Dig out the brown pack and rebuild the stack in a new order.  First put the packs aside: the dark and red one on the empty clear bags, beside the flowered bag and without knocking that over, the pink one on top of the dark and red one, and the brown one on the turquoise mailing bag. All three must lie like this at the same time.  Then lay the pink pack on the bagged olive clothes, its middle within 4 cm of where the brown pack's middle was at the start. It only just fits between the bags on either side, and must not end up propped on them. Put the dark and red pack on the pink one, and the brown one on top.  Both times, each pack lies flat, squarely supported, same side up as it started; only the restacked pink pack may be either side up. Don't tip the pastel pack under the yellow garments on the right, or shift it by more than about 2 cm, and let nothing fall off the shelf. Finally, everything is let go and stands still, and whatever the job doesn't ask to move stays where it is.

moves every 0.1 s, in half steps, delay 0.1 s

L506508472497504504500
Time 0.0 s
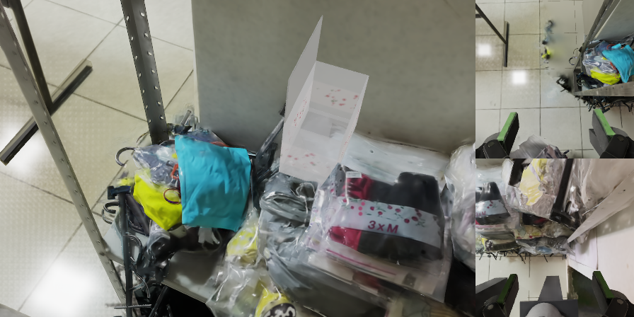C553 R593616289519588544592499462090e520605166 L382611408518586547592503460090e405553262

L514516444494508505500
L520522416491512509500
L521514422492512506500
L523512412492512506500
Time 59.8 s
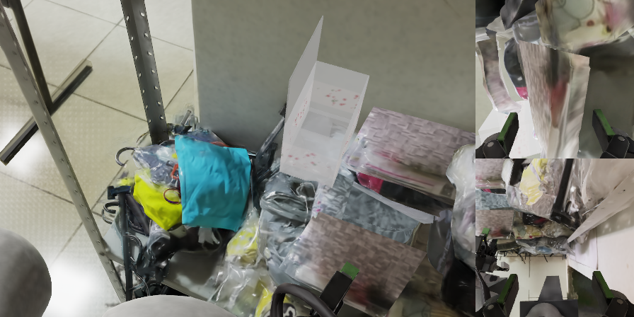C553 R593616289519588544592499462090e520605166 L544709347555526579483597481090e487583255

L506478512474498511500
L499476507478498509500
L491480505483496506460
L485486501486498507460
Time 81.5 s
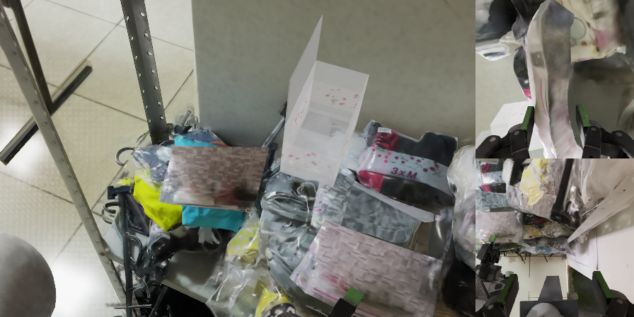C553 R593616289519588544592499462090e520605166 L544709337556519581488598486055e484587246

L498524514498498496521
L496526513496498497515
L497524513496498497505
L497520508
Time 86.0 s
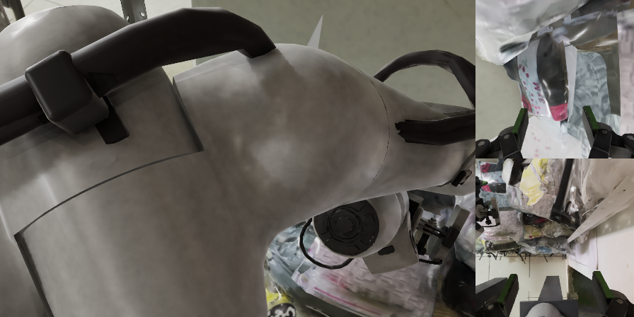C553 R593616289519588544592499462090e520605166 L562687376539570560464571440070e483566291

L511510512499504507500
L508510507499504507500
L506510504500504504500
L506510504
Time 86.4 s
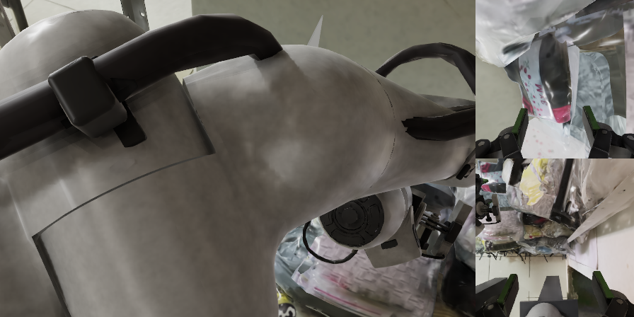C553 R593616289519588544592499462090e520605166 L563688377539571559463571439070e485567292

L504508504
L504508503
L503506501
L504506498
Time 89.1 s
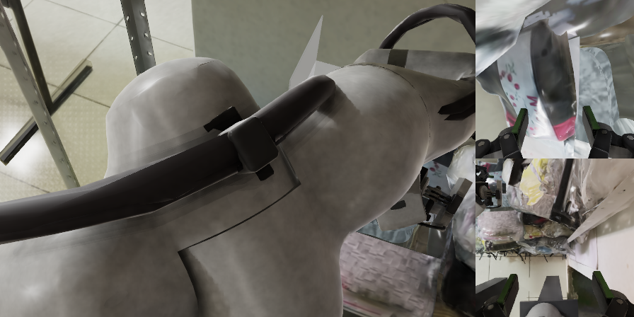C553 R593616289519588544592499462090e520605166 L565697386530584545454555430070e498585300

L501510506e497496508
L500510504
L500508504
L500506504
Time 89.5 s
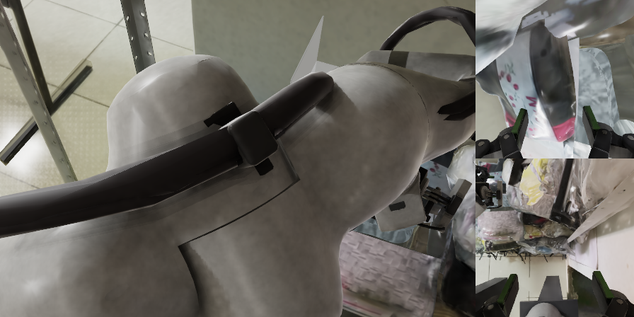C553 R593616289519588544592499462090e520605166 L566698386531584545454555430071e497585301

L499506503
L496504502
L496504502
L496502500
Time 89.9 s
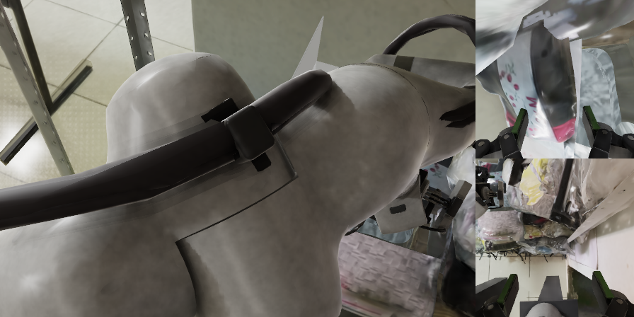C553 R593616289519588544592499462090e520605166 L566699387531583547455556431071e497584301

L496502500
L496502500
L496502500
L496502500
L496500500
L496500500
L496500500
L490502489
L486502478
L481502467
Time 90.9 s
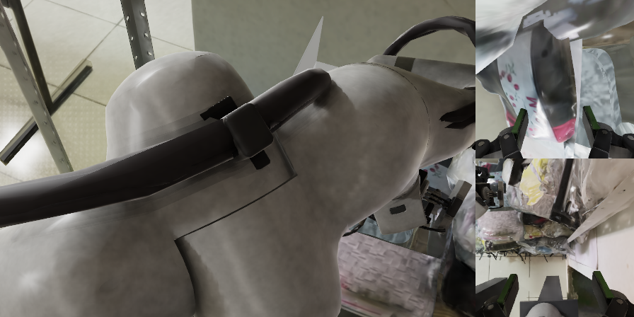C553 R593616289519588544592499462090e520605166 L566699387531582547455557431071e497584301

L476502458
L474504448
L473504442
L475504441
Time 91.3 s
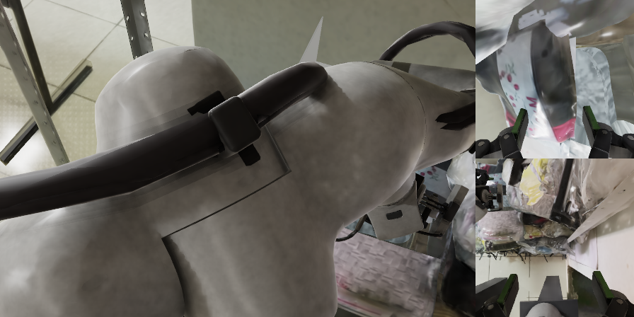C553 R593616289519588544592499462090e520605166 L564699385531582548456557431071e496582300

L476504445
L482502455
L486502464
L490490471500500500500
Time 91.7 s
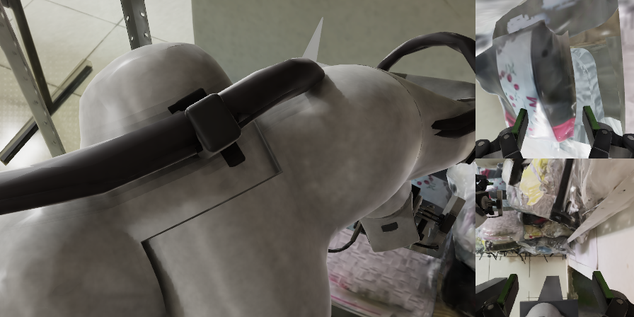C553 R593616289519588544592499462090e520605166 L562699380531582548455557431071e494579298

L493476477504500498500
L495470478506500495500
L497464481512500492500
L503464485518500486500
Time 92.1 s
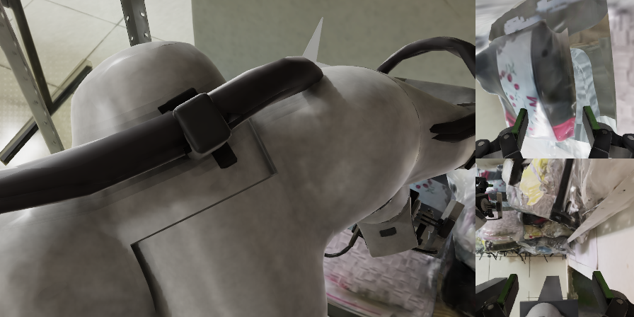C553 R593616289519588544592499462090e520605166 L561698379531582549455558432071e493577296

L511466486525500483500
L515466486528500479520
L514468484528502479520
L511470486519502484517
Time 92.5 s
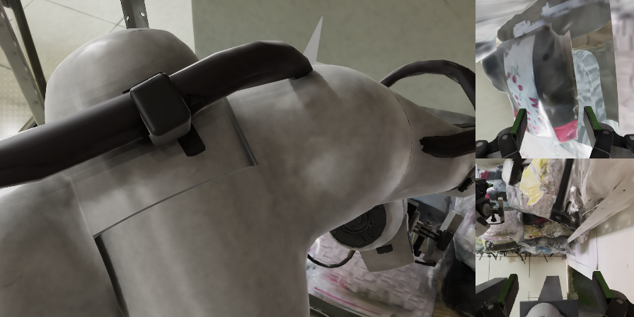C553 R593616289519588544592499462090e520605166 L563697378536573558460568439078e490573295

L504470489512500487507
L500472496505498493500
L498472501504498496500
L500474500
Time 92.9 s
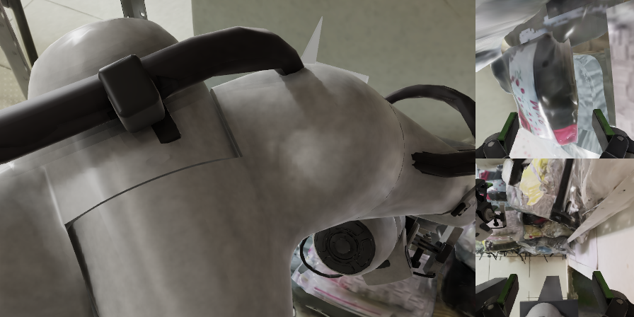C553 R593616289519588544592499462090e520605166 L563697376540568561462573443090e488570294

L500476500
L500480500
L497486499
L498492501
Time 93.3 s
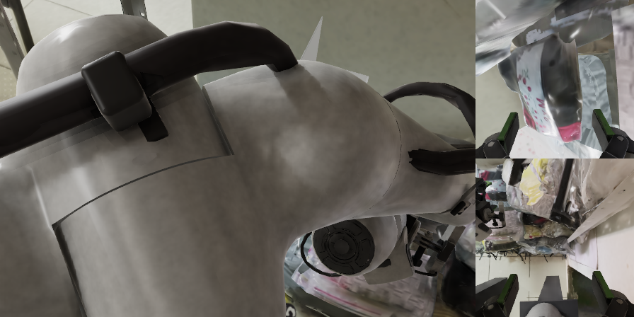C553 R593616289519588544592499462090e520605166 L564694376541567562463574444090e486569293

hold
hold
hold
hold
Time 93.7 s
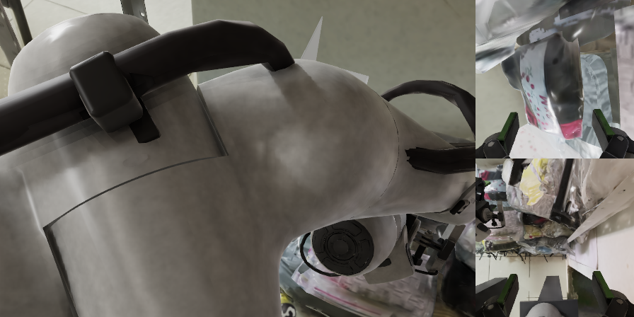C553 R593616289519588544592499462090e520605166 L563693376541566563464575444090e486569293

hold
hold
hold
hold
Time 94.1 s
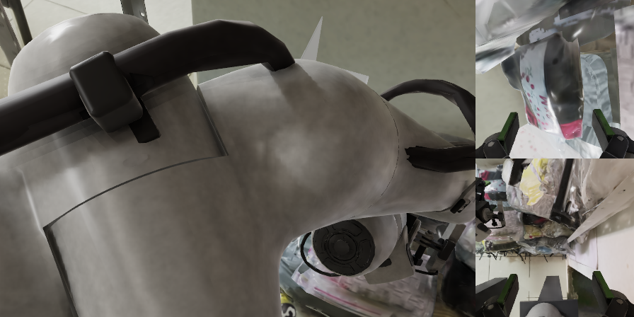C553 R593616289519588544592499462090e520605166 L563693376541567563464575444090e486569293

hold
hold
L501514511502500499500
L504528521504500496500
L505536527
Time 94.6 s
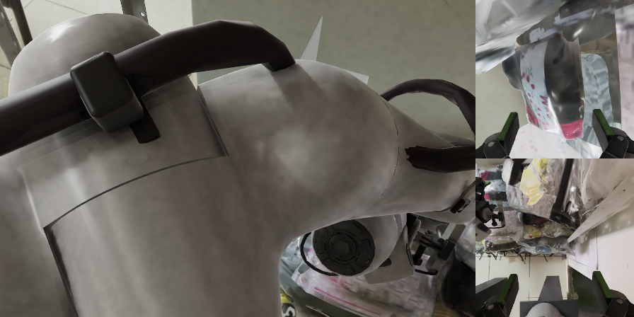C553 R593616289519588544592499462090e520605166 L563693377541566563464575445090e486569293

L507544528
L513540525
L521534523
L525528519
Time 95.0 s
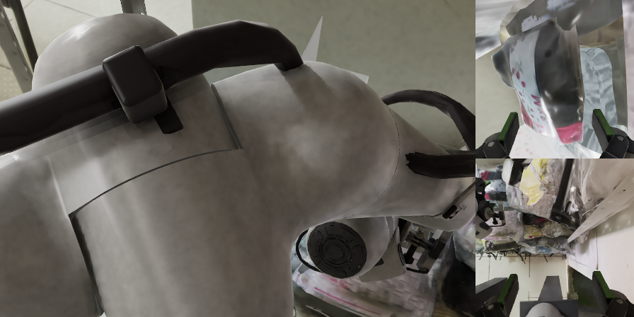C553 R593616289519588544592499462090e520605166 L562698381540564565464577447090e488571296

L524524517
L523522515
L523522515
L521520514
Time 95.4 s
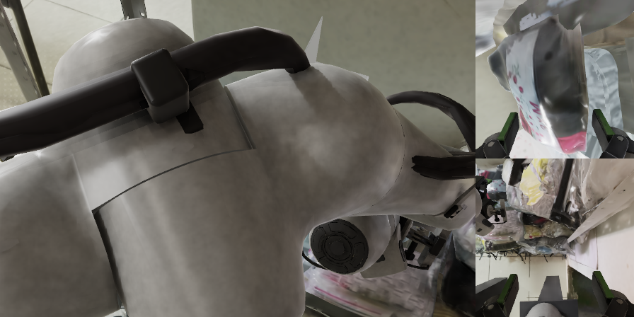C553 R593616289519588544592499462090e520605166 L564700383540564565464577447090e490573297

L518522513
L515520508
L513520504
L512512501498502496500
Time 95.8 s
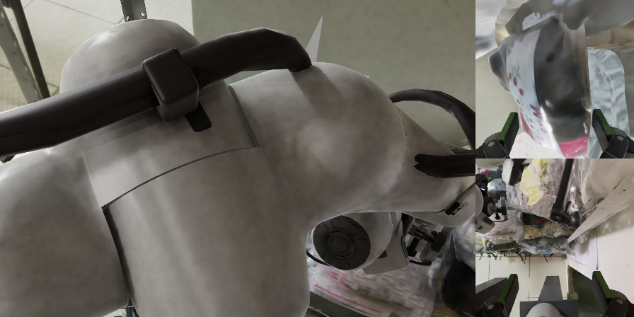C553 R593616289519588544592499462090e520605166 L565700385541563566465577447090e491574299

L509502500502502495500
L508492498505502493500
L507484496508502489500
L504478491512502487500
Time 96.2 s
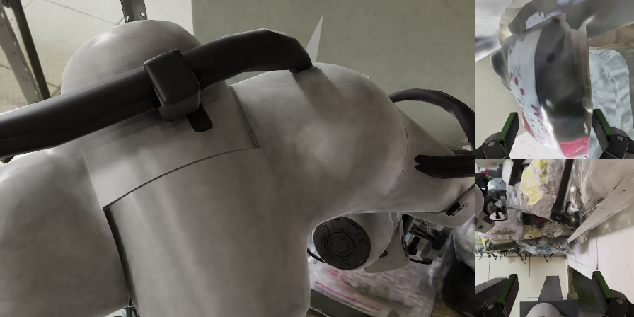C553 R593616289519588544592499462090e520605166 L566699386541562567465579449090e491574298

L500470487516502483500
L499462485520502481500
L497458486523502479500
L495460485520502481500
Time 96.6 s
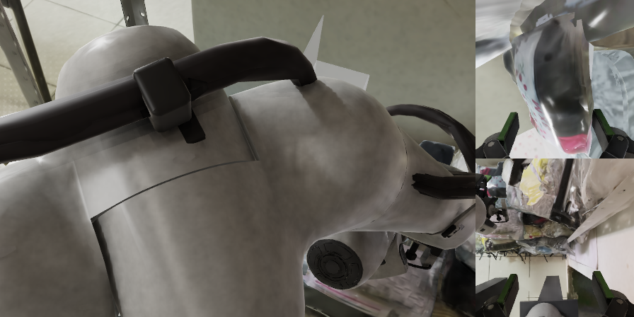C553 R593616289519588544592499462090e520605166 L566696386544553573470585457090e490573295

L494466483515502481500
L491474482508502485483
L491482482504502489483
L491486482498504492460
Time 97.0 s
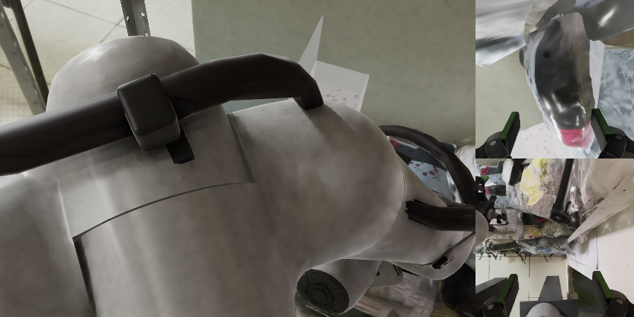C553 R593616289519588544592499462090e520605166 L565693385547543577475590465082e489572291

L494488483496504493460
L497488486496504493460
L500488487496504493460
L503488487496504493460
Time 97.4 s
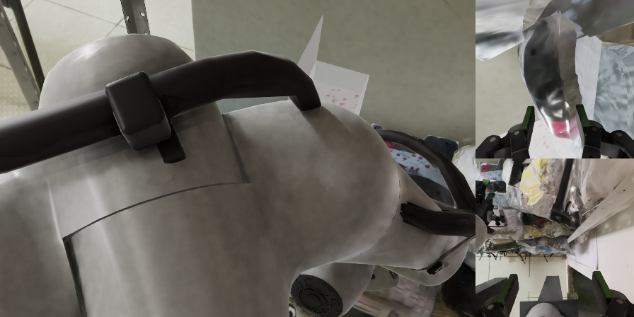C553 R593616289519588544592499462090e520605166 L563693384547542577475591466054e488571291

L505488488496504493460
L505488488496504493460
L506488490496504493460
L504490491497504495490
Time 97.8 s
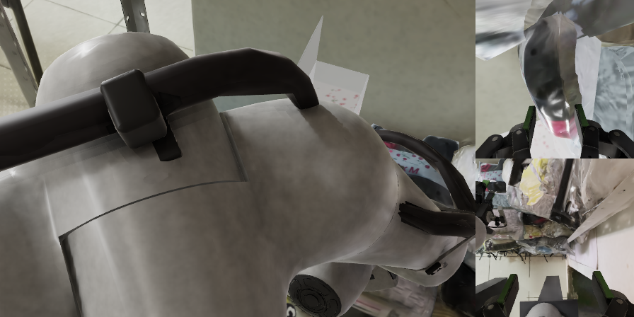C553 R593616289519588544592499462090e520605166 L563693383548542577476591465052e488571291

L504492494
L504494496
L504496498
hold
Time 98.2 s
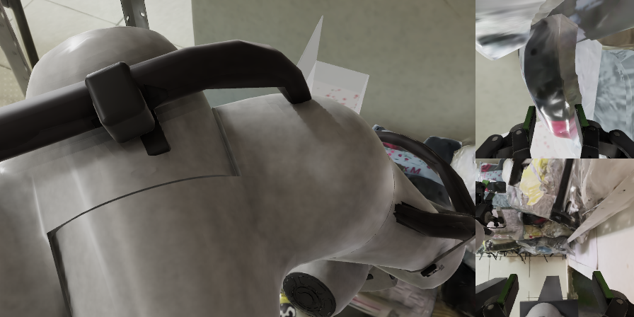C553 R593616289519588544592499462090e520605166 L564692382550542576477591465052e487570291

hold
L501500497502500499490
L499496494504500498490
L493488481509500495490
L487482471513498491490
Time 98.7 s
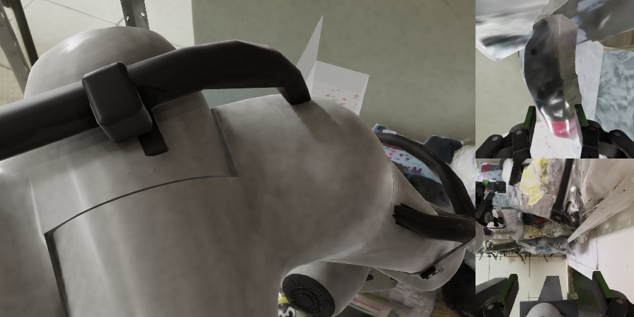C553 R593616289519588544592499462090e520605166 L564691382550541576477591466052e486569290

L477480451513498491490
L470482437513498491490
L465486421508496494490
L460490413506496495490
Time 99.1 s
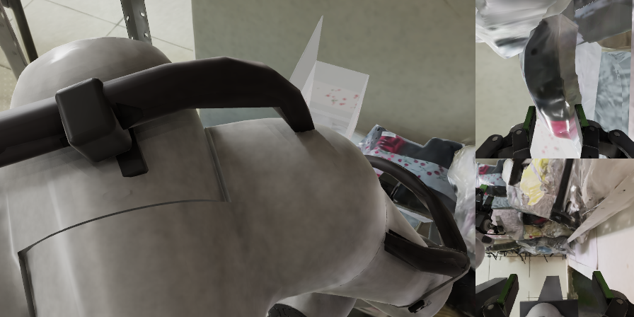C553 R593616289519588544592499462090e520605166 L561689376553533578481594473052e484567286

L468492433
L468492438e468474489
L470492446e470476495
L469494448
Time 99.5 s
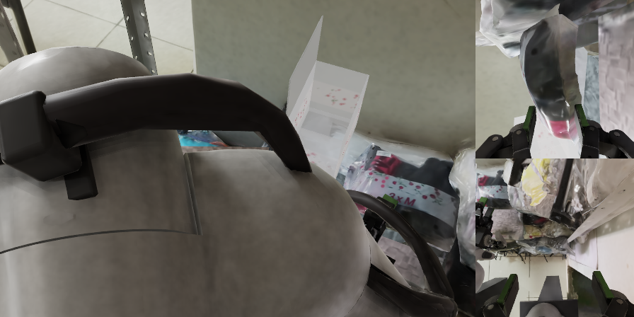C553 R593616289519588544592499462090e520605166 L557688365554530578484595474052e481565281

L477494463503494501490
L478494466504494503490
L479496472504494504490
L480496474504494504490
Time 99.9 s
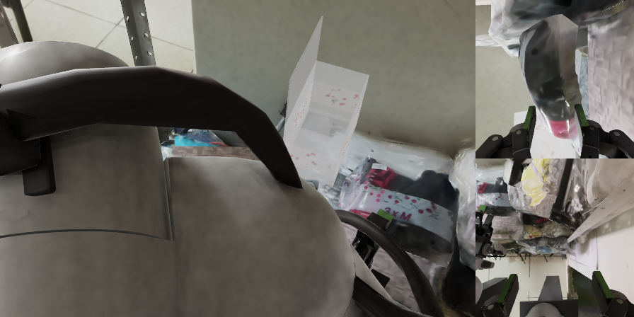C553 R593616289519588544592499462090e520605166 L554688358555530578486595474052e478562280

L482496478504496504490
L484496481505496506490
L483496484505494506490
L484498486503494505490
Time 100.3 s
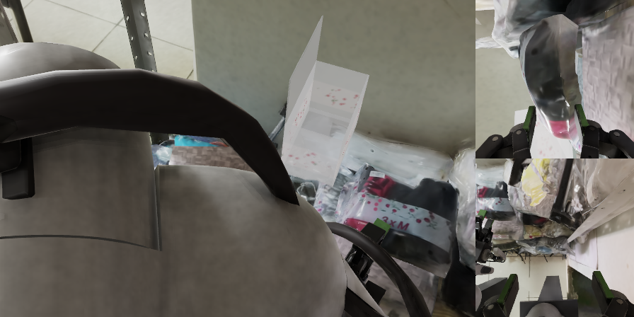C553 R593616289519588544592499462090e520605166 L553688354555529578486596475052e476562278

L484498486503494505490
L486498489503494505490
L487496496505492506490
L489496501505492506490
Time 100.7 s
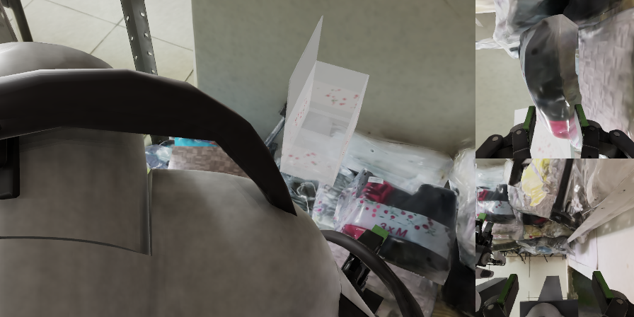C553 R593616289519588544592499462090e520605166 L552688352555529578486596474052e475561278

L490496503505494506490
L493498504504494507490
L493498504504494507490
L495498503503496505490
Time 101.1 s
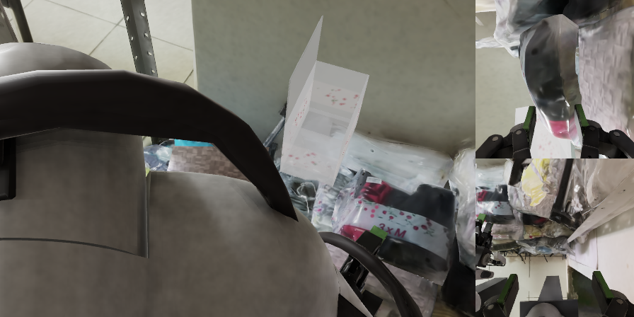C553 R593616289519588544592499462090e520605166 L551688351554529579486596475052e475561278

L497498504
hold
L498502505
L500502504
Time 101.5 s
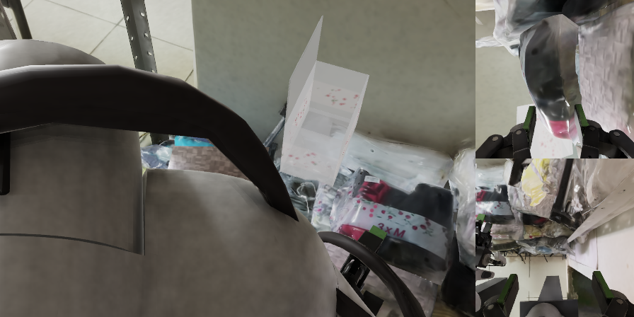C553 R593616289519588544592499462090e520605166 L551687351553529580484596476052e475560278

hold
hold
hold
hold
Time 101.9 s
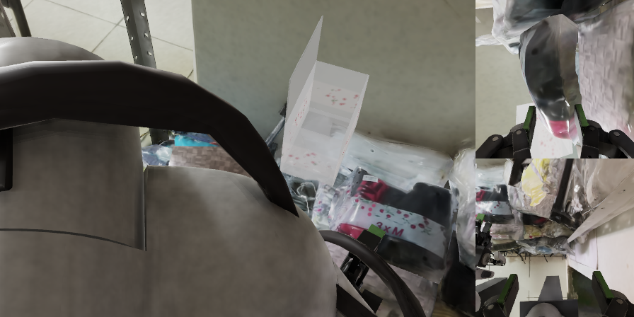C553 R593616289519588544592499462090e520605166 L550688352552529580484596476052e475560278

hold
L490504480500498500490
L477508463
L464512447498496501490
L454512436
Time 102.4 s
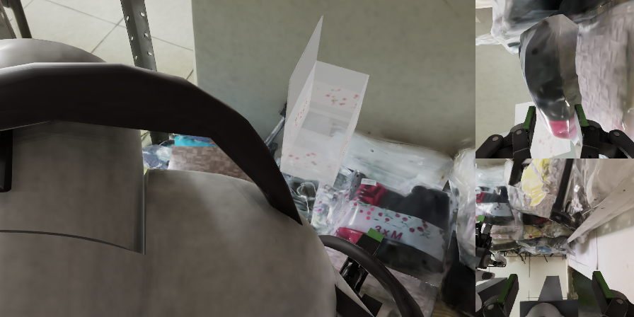C553 R593616289519588544592499462090e520605166 L549689350551529581485596475052e474560278

L450510431498498501490
L448508432
L460506453
L473506473
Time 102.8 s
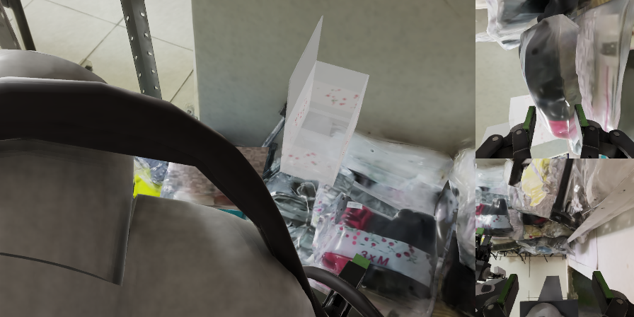C553 R593616289519588544592499462090e520605166 L543691340550531581484595474052e472559275

L486516489
L490526498
L495534498
L495544498
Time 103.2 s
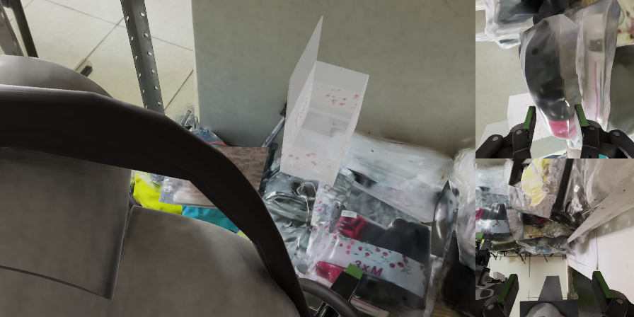C553 R593616289519588544592499462090e520605166 L541692338550531581483595474052e472559274

L498538501
L501530502
L504520504500498496539
L504516503499498494539
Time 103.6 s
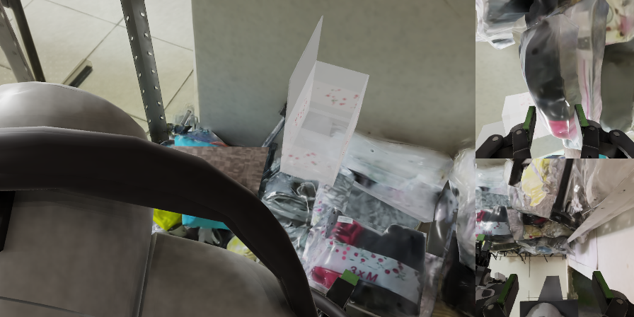C553 R593616289519588544592499462090e520605166 L540696337550531581482595474052e474562272

L504514503499498494539
L501514502500498496531
L501514502500498496521
L502510499501500497511
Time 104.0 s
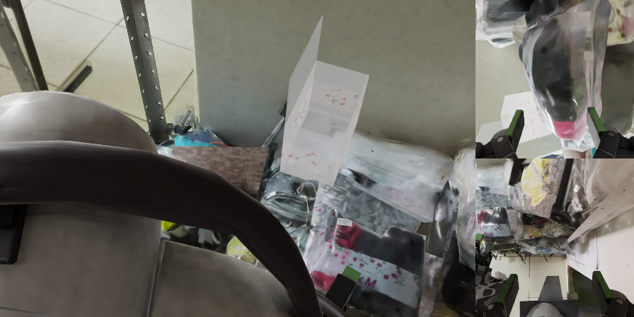C553 R593616289519588544592499462090e520605166 L540696338550531581484595474084e476563271

L503506496
L503502496
L501498497
L499496498
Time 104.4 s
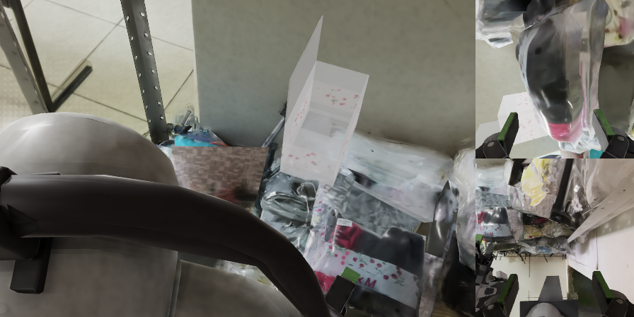C553 R593616289519588544592499462090e520605166 L541698338550530581485595474090e477564270

L498496501
L498496501
L498496501
L498496501
L498496501
L498496501
L498496501
L498496501
L504500500
L513502500
L529508499496500502500
L544516498
L550522501496500504500
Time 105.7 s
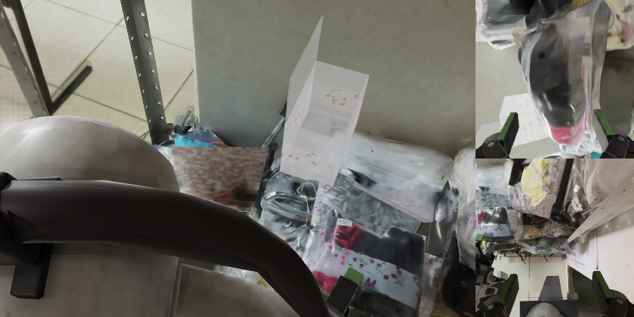C553 R593616289519588544592499462090e520605166 L543697338551529581486596474090e477565269

L548530507495498507500
L539532519496498509500
L528530528498498510500
L520528535498498510500
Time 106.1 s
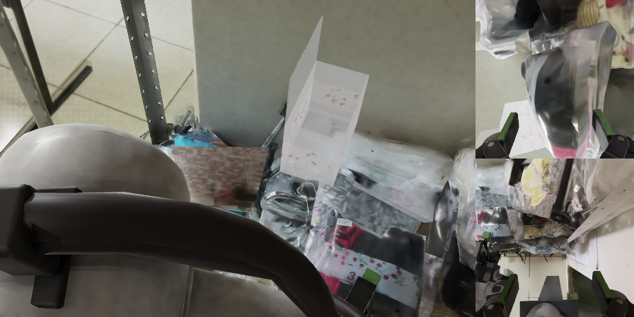C553 R593616289519588544592499462090e520605166 L549697337551529581487596473090e479566269

L516526537498500510500
L515524530498502510500
L515524526498502510500
L512524514496504509500
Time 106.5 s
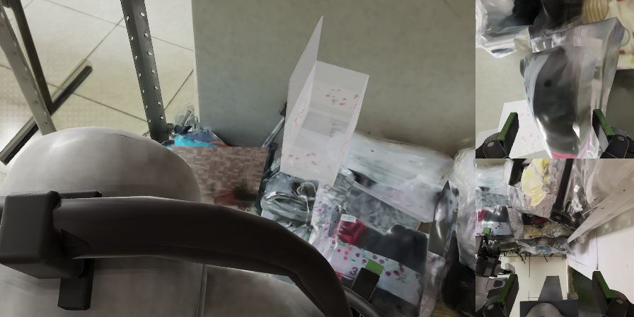C553 R593616289519588544592499462090e520605166 L550697341549529582488596474090e481567270

L509522504496504509500
L502520481496504509500
L494516461494504510500
L488490450492504511500
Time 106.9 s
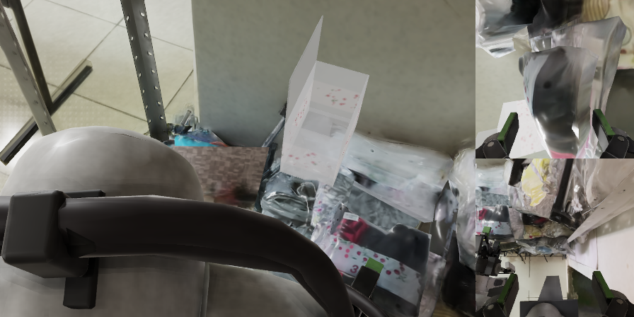C553 R593616289519588544592499462090e520605166 L550698341549530582487595473090e480567270

L483464444490504512500
L480430447487502513500
L477406455485502514500
L477390463483500515500
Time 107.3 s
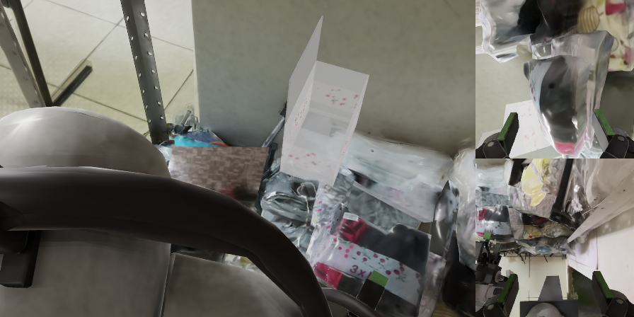C553 R593616289519588544592499462090e520605166 L549693334550532581484595472090e474562271

L474384466482500514500
L476418474484502513500
L478452480487504509500
L480484488491504509500
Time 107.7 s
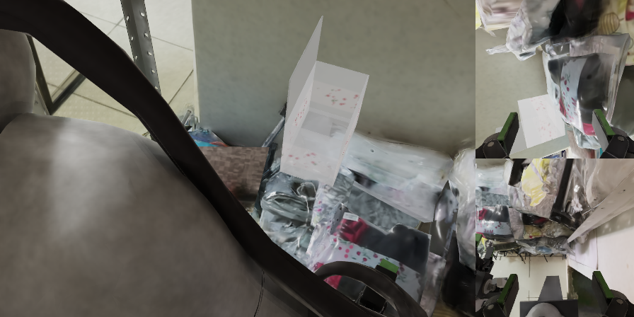C553 R593616289519588544592499462090e520605166 L549679331548537580482593467090e460551281

L487502493495502507500
L493508495497502508500
L498508496498502505500
L501506497
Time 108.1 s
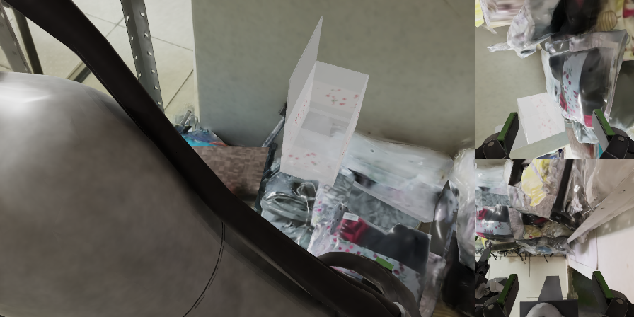C553 R593616289519588544592499462090e520605166 L546677329547541578480591465090e454549286

L502504499
hold
hold
hold
